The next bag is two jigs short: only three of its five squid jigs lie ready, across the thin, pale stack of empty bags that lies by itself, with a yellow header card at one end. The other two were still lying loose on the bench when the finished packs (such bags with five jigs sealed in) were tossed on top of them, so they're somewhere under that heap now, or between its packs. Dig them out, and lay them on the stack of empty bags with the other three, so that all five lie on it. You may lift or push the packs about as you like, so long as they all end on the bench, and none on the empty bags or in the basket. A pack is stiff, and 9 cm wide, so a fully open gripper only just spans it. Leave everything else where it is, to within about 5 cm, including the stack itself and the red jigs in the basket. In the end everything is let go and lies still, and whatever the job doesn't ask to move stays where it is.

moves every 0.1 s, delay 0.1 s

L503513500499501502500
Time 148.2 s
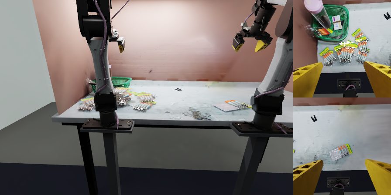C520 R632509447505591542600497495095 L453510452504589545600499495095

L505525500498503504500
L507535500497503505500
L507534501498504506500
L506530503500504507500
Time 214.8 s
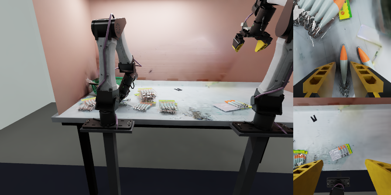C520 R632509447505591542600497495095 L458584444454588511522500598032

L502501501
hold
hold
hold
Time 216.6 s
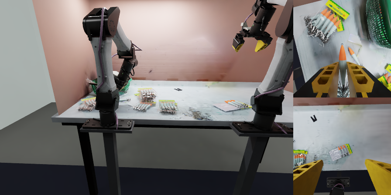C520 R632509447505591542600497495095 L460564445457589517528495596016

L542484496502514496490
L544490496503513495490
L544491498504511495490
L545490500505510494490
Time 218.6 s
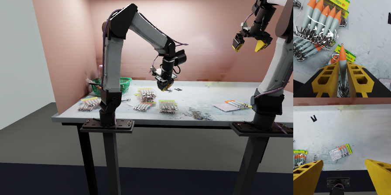C520 R632509447505591542600497495095 L528562442498589545580475554016

L555491503506514491490
L556490503506514491490
L557490503506514491490
L557490503506514491490
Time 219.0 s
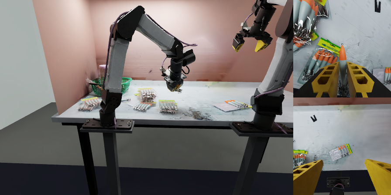C520 R632509447505591542600497495095 L542563442508588548586469542016

L557490502505514491490
L557490502505515491490
L558491501506515491490
L557493501506515491490
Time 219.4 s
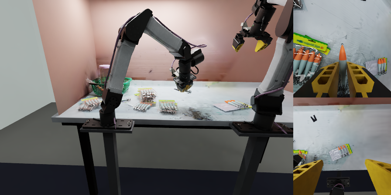C520 R632509447505591542600497495095 L556563443519586548589464529016

L557495500506515491490
L558496500505515491490
L558496500506515490490
L559497500506515490490
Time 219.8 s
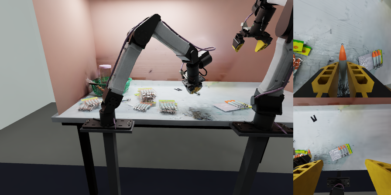C520 R632509447505591542600497495095 L570566443528583547590460516016

L558497499506515489490
L559497499505513490490
L559496499504510491490
L560495499504507492490
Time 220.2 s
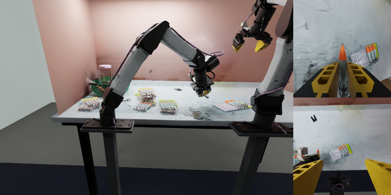C520 R632509447505591542600497495095 L586571443539580545590456502016

L557496498503504493490
L552500496502502496490
L547504496
L530503497
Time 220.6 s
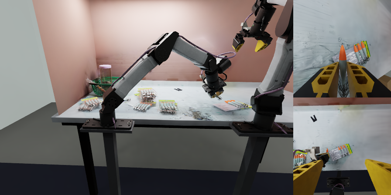C520 R632509447505591542600497495095 L605572443545577545587451497016

L522508498
L518509499
L523508502502498498490
L516506500
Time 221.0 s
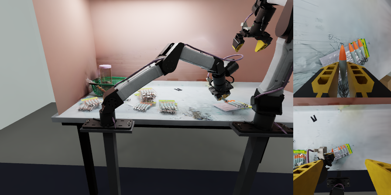C520 R632509447505591542600497495095 L611575442545578544587452497016

L509508498
L507505499
L510503501502498497490
L511503502502498496490
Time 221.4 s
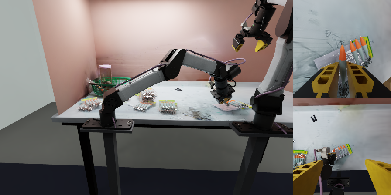C520 R632509447505591542600497495095 L612580442543579543588453497016

L510503502502498496490
L510502501502498497490
L511501501502498496490
L511501501502498496490
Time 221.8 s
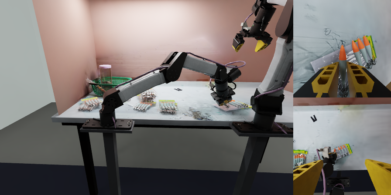C520 R632509447505591542600497495095 L613583442543579543589454497016

L508499500502498497490
L508499500502498497490
L506499500502498497490
L505499500502498497490
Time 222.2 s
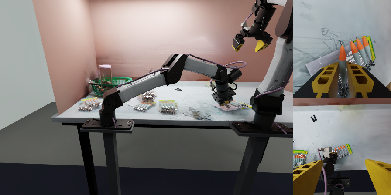C520 R632509447505591542600497495095 L615584442544578544588453497016

L505499500502498498490
L505499499502498498490
L504499499
L504499500
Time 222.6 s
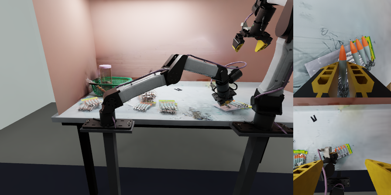C520 R632509447505591542600497495095 L615584442544578545588452498016

L503499500
L502499502
L501499501
hold
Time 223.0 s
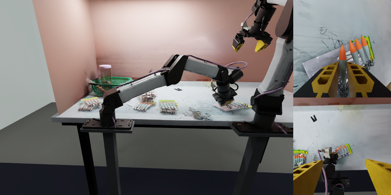C520 R632509447505591542600497495095 L616584442544577546587451498016

hold
hold
L500498501500500500514
L499497501500500500511
L498493501500500500509
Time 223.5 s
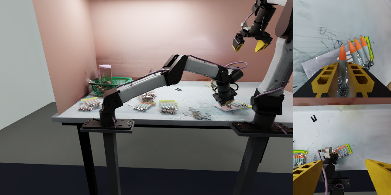C520 R632509447505591542600497495095 L616583442545577546587451498021

L494492500
L489486501
L485479501
L473473502
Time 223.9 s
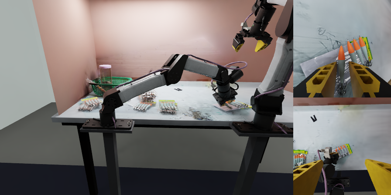C520 R632509447505591542600497495095 L616583442545576546587450498026

L466466504
L462459506
L465452511501501496500
L468449512501502493500
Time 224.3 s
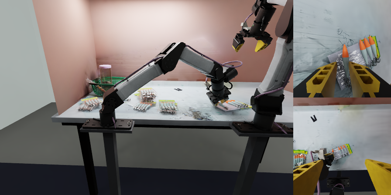C520 R632509447505591542600497495095 L602580441539580546590457500026

L470449510501503493500
L470451507501501493500
L469454506501498494500
L466459506500493496500
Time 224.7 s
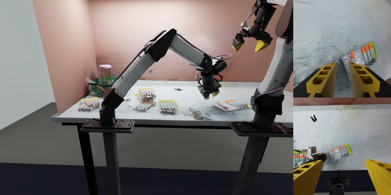C520 R632509447505591542600497495095 L591571444539579547589454502026

L463463507499489497500
L458469508499485498500
L451475509498483500500
L447480509498482501500
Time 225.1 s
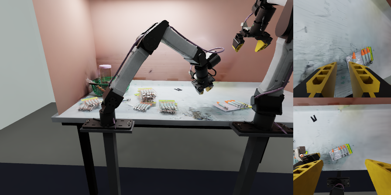C520 R632509447505591542600497495095 L583566445537579549588453510026

L446482509498481501500
L445484508498481501500
L446484508498481501500
L446485507498481501500
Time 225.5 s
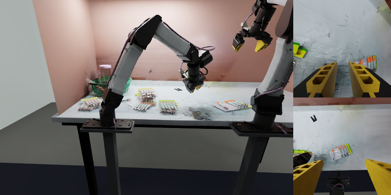C520 R632509447505591542600497495095 L569564446526581553586456526026

L446486507499481502500
L445487506499481502500
L444488506498481502500
L444488506498481502500
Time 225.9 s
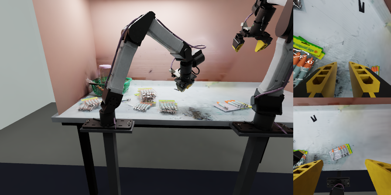C520 R632509447505591542600497495095 L555563448515582555580458542026

L443488505498481502500
L443489504498481503500
L443490502498481503500
L443490502498481503500
